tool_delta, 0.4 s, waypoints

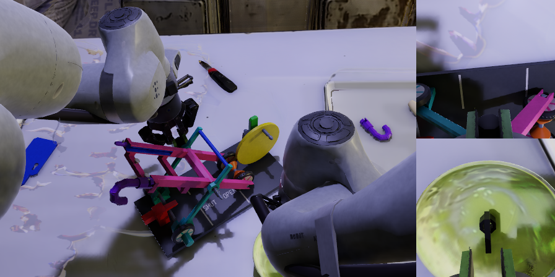R 92 754 339, -5 100 0, 80 4 -60, 26. L -130 711 570, 11 99 8, 84 -13 53, 19. Camera 846, -7 78 63, 100 9 0

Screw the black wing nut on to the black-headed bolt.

R498500520499501500499 L500500500500500500481
